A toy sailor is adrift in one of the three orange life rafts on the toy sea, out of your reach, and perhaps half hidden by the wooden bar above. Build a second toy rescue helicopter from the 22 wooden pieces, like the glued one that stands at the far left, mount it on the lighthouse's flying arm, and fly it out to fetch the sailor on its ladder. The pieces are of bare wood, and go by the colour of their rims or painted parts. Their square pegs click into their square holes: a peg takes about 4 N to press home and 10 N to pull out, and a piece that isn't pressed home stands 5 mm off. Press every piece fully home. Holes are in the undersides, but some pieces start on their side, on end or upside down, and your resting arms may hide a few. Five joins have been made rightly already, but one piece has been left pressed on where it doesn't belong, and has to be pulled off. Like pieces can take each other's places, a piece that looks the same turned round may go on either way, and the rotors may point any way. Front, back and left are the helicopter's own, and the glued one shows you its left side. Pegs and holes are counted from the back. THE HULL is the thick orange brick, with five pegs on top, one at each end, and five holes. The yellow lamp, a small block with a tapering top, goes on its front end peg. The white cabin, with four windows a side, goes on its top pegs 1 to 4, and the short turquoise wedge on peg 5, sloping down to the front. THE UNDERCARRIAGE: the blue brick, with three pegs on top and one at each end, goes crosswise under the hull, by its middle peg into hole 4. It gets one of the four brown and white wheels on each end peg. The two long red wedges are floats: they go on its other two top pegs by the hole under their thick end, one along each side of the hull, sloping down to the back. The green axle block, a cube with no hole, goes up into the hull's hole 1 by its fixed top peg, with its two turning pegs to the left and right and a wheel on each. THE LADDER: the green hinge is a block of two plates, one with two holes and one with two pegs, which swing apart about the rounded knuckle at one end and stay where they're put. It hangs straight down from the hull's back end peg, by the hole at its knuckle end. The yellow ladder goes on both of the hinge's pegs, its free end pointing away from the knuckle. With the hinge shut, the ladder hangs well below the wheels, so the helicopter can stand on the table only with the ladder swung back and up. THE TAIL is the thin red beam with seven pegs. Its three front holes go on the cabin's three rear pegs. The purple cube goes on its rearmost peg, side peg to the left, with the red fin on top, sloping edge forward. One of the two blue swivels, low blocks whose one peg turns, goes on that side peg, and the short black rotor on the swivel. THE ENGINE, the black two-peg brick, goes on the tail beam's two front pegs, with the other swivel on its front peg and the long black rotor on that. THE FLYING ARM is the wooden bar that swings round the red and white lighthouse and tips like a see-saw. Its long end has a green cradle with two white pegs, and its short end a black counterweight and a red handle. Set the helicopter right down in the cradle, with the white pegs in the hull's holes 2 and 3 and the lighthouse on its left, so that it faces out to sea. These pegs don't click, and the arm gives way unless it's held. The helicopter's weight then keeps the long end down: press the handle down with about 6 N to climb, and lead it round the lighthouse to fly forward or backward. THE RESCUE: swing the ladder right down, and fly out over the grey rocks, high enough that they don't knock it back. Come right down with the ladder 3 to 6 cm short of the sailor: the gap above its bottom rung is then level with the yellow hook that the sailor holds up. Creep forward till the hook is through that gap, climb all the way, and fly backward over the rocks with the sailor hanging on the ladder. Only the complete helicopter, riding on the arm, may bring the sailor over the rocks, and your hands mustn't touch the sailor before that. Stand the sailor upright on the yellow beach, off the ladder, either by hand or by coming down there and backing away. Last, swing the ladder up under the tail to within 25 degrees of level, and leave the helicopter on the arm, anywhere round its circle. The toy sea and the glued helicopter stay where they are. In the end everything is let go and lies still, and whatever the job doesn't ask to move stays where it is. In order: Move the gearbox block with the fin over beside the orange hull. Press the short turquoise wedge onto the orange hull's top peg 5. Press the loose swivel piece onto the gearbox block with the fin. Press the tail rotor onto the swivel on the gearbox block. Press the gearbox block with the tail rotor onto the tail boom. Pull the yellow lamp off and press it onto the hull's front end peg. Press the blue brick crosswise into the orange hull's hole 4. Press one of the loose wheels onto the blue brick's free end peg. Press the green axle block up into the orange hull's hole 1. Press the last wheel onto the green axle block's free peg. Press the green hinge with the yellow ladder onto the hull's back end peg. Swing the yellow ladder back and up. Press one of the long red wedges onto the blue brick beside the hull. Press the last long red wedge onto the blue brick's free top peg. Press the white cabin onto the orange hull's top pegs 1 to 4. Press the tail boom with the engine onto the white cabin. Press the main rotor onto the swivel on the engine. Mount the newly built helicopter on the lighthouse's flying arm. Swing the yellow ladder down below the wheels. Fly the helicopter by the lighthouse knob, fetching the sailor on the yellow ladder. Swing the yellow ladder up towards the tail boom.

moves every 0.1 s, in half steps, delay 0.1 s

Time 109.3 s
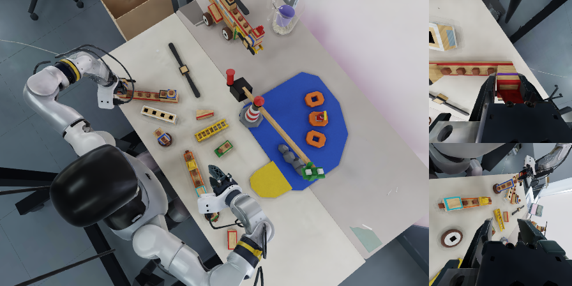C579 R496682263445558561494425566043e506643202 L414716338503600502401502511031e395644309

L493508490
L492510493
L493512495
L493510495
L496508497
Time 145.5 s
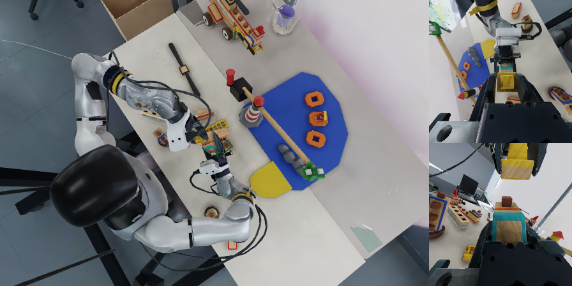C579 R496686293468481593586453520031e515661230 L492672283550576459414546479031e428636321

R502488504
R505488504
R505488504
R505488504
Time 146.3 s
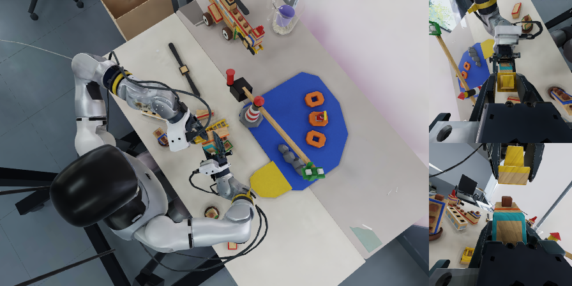C579 R496684293468480593586452520031e515660230 L492672283550576459414546479031e428636321

hold
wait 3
L503508496501498497490
L504516491501496493490
L502520490
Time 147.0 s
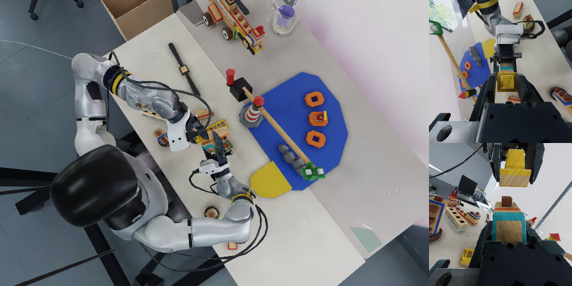C579 R496684293468480592586452520031e515660230 L493672282553574460415549478031e428636321

L500520496
L500516500
L498514501
L498508501
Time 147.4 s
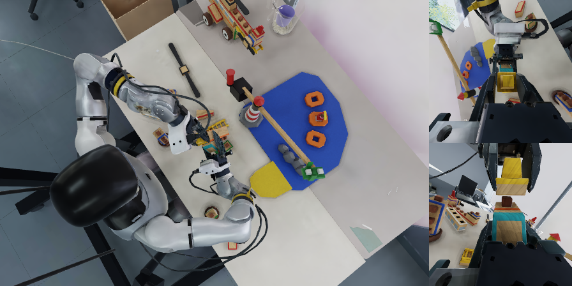C579 R496684293468480592586452520031e515660230 L493674282554574460416549477031e429637321

L498508501
L498508501
L500508500
Re501504488 L500506500
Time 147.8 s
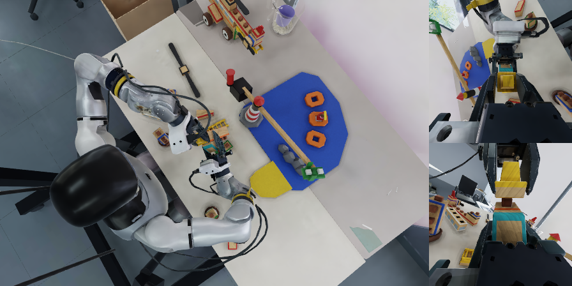C579 R496684293468480592586452520031e515660230 L493675282554574460416549477031e429637321

Re501504488 L501506502
L502508504
L502510504
L500506509
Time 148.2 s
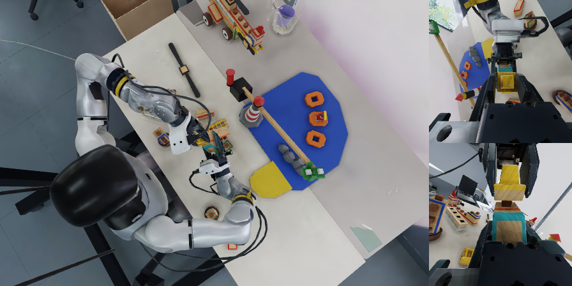C579 R495684293467480592585452520031e515661229 L493676282553574460415549478031e429638321

L499502512
L493506504
L488512495
L494510492
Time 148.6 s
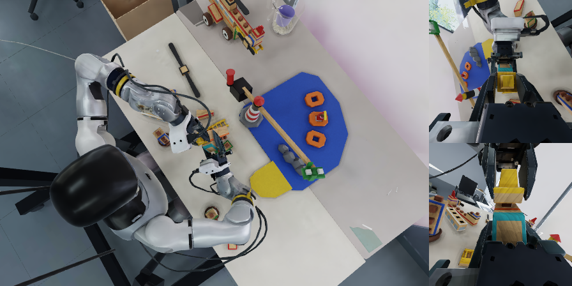C579 R495684294467480592585452520031e515661229 L493676282555573459416550478031e429638321

L498506492
L504500495
L508494498
L508494503
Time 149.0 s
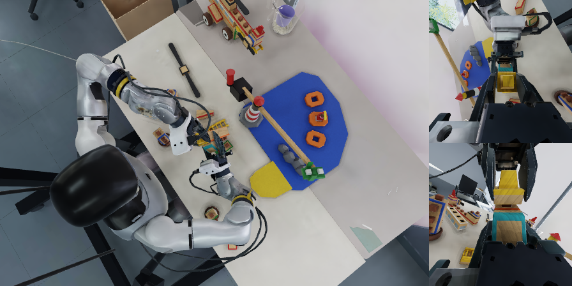C579 R496684293468480593586452519031e515661228 L494677282554574461416550478031e429638321

L507492505
L501494506
R495502498 L497498508
R495502498 L492502506
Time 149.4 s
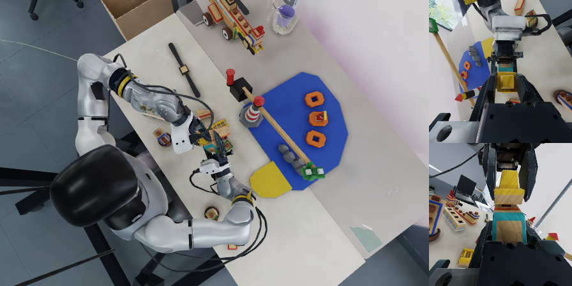C579 R496684294469479593586452519031e515661229 L494676282553574459415548478031e430638321

R497502499 L489506506
L488510502
L488512499
L499506498
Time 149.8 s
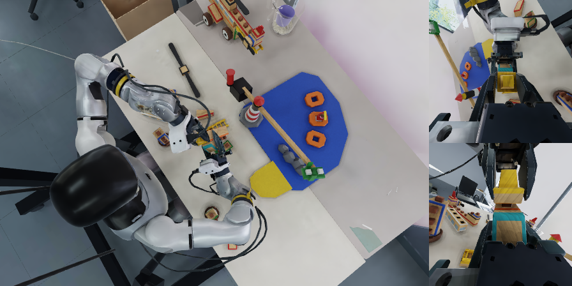C579 R495684293467480592586452520031e515661229 L493676282555573459416550478031e429638321

L508500498
R500492500501500502490 L507508505501498506490
R494484501504498503490 L504518512501498506490
R487478500505496506490 L501524515501496506490
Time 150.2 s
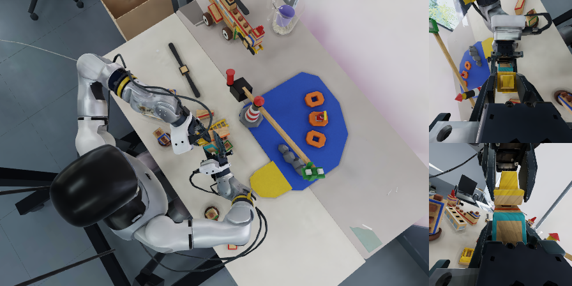C579 R496684293468481593585452519031e515661228 L494677282553574460416549478031e430638321

R485470501508492507490 L502530517502494508490
R485472501508492507490 L501524515498494510490
R485472501508492507490 L499522514497494511490
R483472502508492507490 L499520514503492510490
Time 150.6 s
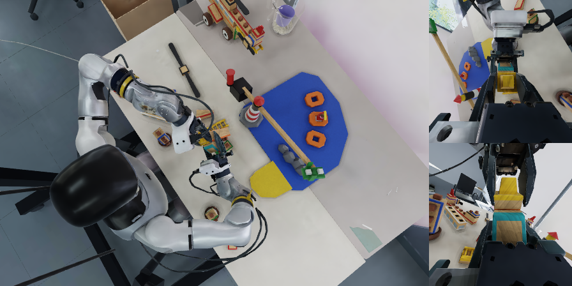C579 R496684293469481593586452518031e516660228 L495678282553574458415548479031e430639321

R481472503508490507490 L498522513508490507490
R481472503508490507490 L496522514506492503490
R481472503508490507490 L494520514500496500490
R481470503510490506490 L496518514497496504490
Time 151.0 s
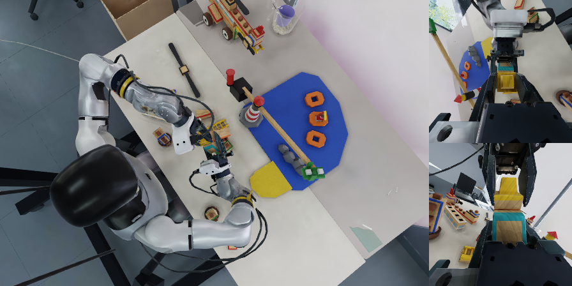C579 R496685293469482593585451519031e516660228 L495678283554574459416550479031e430639321

R481468503511490508490 L498518513500494509490
R489482501505494506490 L497510508502494508490
R497494499502498504490 L497504504503496505490
R498500501 L493498499
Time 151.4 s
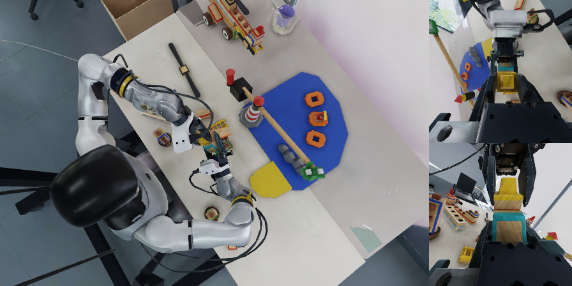C579 R496684293469481593586452518031e516660228 L495678283553574458416550479031e430639321

R498506501500498500490 L492492497501498502490
R500508500 L494496497
R502510499 L496498497
R502510499
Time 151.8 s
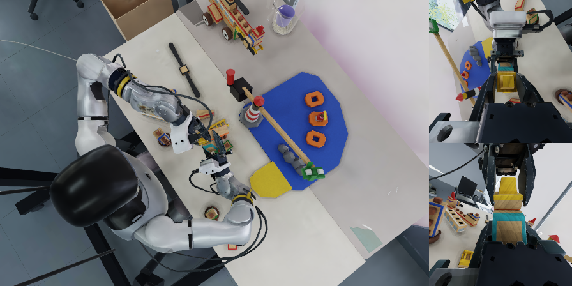C579 R496683294467479592586452519031e515661229 L494677283554574460416550479031e429638321

R502512499
R502512499
R504512498
R504510498
R504510498
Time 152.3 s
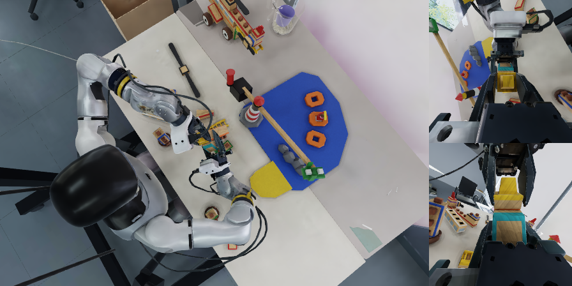C579 R495683294467479592586452520031e515661229 L494677283553575460416549478031e429638321

R504508498
R504508498
R504508498
R504506500
R504506500
R504506500
R502506499
R502506499
R502504499
R502504499
R502504499
R502504499
R502504499
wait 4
L501504502
L504506503
L503506501500500500514
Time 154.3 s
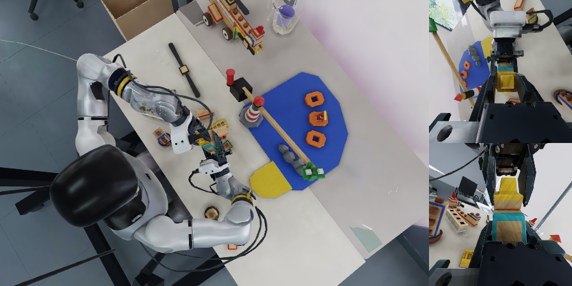C579 R495684293467479592586453520031e515661228 L494677283553575460415548478031e429638321

L503504501500500500514
L501502502500500500511
R493484504505496504490 L502504504
R493484504505496504490 L502504504
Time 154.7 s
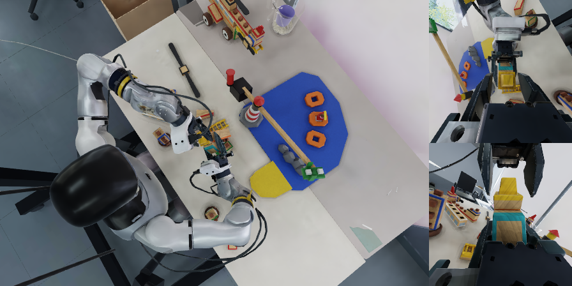C579 R496686293469482593585452519031e515661228 L494677283553574459416549478043e429639321

R496486505 L501506502
R497490504 L500506500
R499494503 L498506501
L498506501
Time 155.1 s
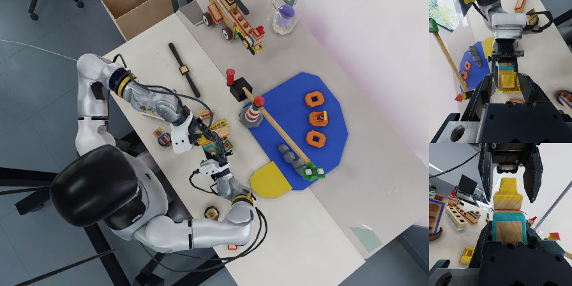C579 R496684293468480593586452520031e515661228 L494677283553574459416549478043e429639321

L497498504
L494492505
L485480510
L480470513
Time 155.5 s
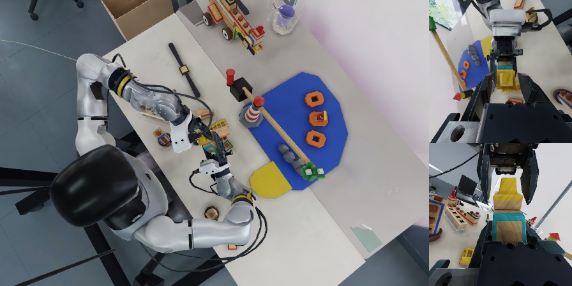C579 R496684293468480593586452520031e515661228 L493677284553575460415548478043e427638321

L473458514
L467452515
L457460513492500502500
L451468514486496503500
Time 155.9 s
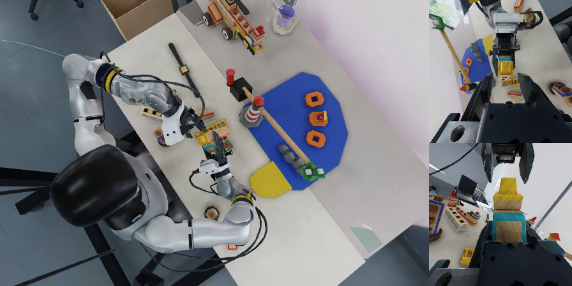C579 R496684293468480593586452520031e515661228 L488670289554575461416549477043e419637320

L434492521478492509500
L419510527473492517500
R488498499504488491490 L410544531464484526500
R476494497509476482490 L407572529458478531500
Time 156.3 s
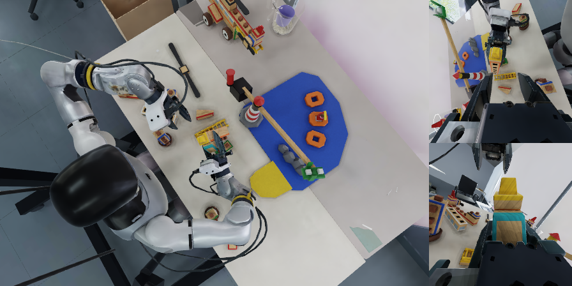C579 R495684293467480592585452520031e515661229 L475671296552573456415537462043e406639316

R466496491512464467490 L413594528457476530500
R463500486512460458490 L420602529459476526500
R465510480512456446490 L427596529470480520500
R464516478511456440490 L427586529479482516500
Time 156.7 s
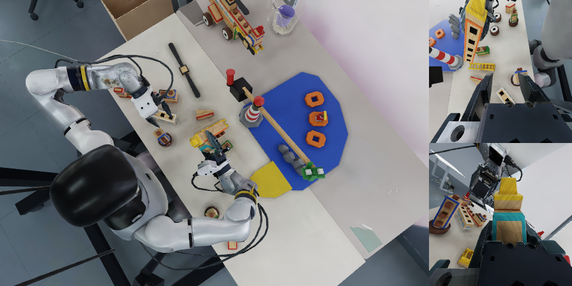C579 R489683292443484580566433534031e515660231 L460689302547570447419511443043e398641311

R467520477513458434490 L436576516486486512500
R470522477514460432490 L444570505488490511500
R479524477517462430490 L472558485493494508500
R481522476519464429490 L496550475496498505500
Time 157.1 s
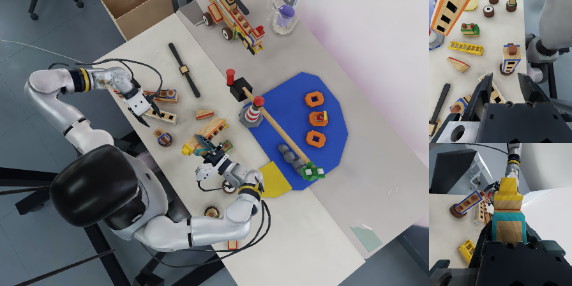C579 R483686288422505562526412539031e515656232 L450702304545571446422501437043e398642311

R482522474523466432490 L506528477
R483522473523466432490 L501514484
R483522477524470438490 L498504492
R484520479525474440490e502482470 L498502492
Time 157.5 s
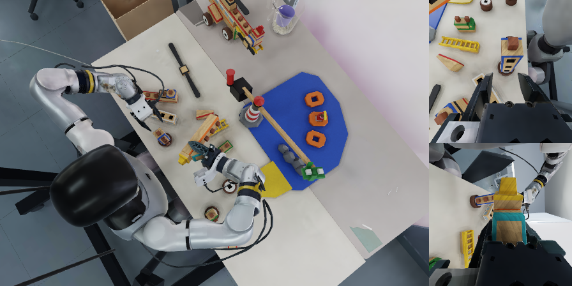C579 R480689283417530547482406529031e516651229 L451705302545571446422502437043e399643313

R485516485525482448490e501488468 L496502493
R486508491526486455490 L495500491
R489504497521490462490 L498500492
R491500500522492468490 L499498494
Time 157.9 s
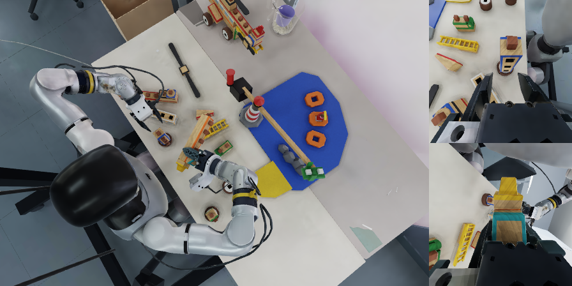C579 R477692279423547543454412514031e516648224 L451705301545571445422501437043e399643313

R497500504515496481490
R500500504509498491490
R503500505
R503500505
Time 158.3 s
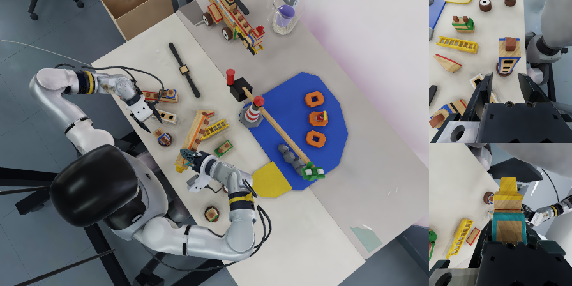C579 R476692279426551544447415508031e516647223 L451705301545571445422500437043e399643313

R503500505
R505500504
R505500504
hold
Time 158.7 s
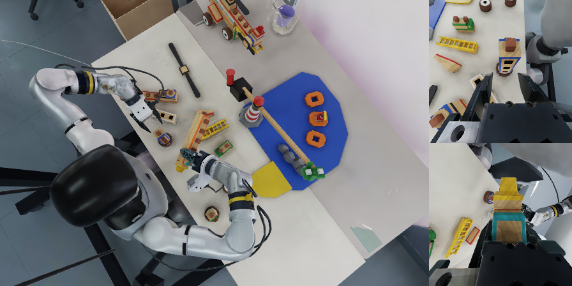C579 R477692280426551544446416507031e516647223 L451705301545570445422500437043e399643313

hold
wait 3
L504500491500498500500
L507498483497496499500
L513508477
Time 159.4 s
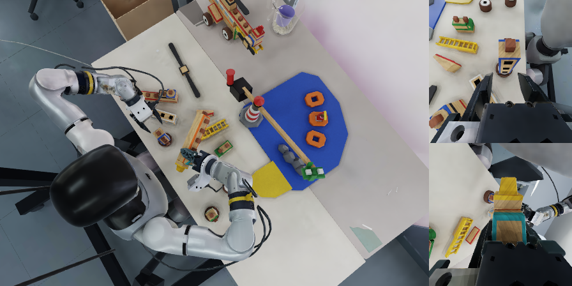C579 R477692280426551544447416507031e516647223 L451705300546570445423500436043e399643313

L516520476
L512518485
L509518486
L508518489
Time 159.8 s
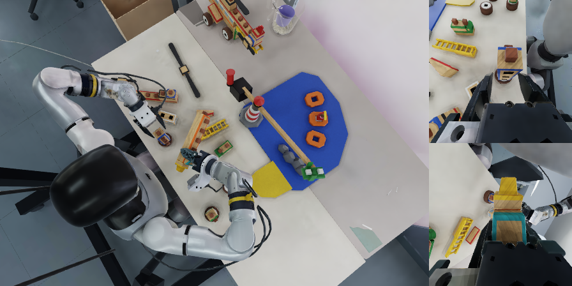C579 R477692280426551544447416507031e516647223 L454707297547569445425499434043e401644314

L508518485
L506514490
L506512490
L506512490
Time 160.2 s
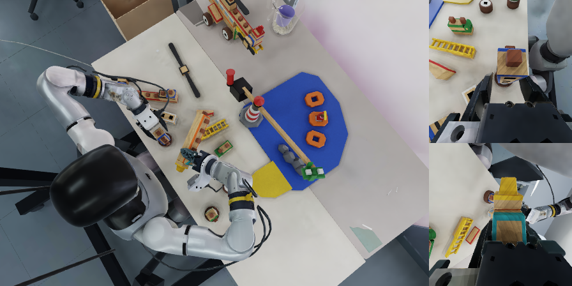C579 R477692280426551544447416507031e516647223 L455710295547569445425499434043e402645316

L506514490
L506514490
L503510492
L501506497
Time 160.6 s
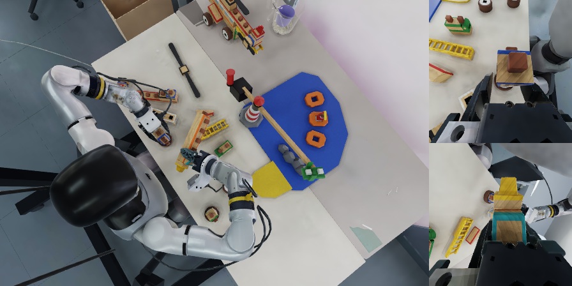C579 R477692280426551544447416507031e516647223 L457712293547569445425499434043e404646317

L499502498
hold
hold
hold
R508500519509502504490 L499500498502502499460
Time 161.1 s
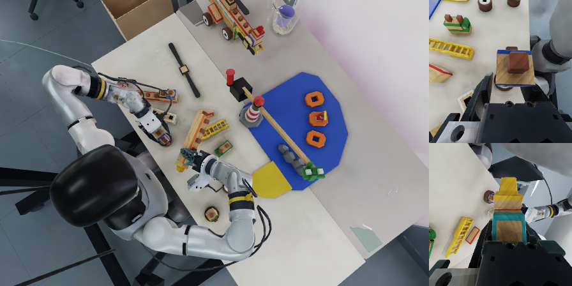C579 R477692280426551544447416507031e516648223 L457712293547569445424499435043e404647317

R518502538521506509490 L501500497502500499460
R529506555532506513490 L501500497500500500469
R536506560538504512490 L500500500500500500469
R536506556536500508490 L500500500500500500469
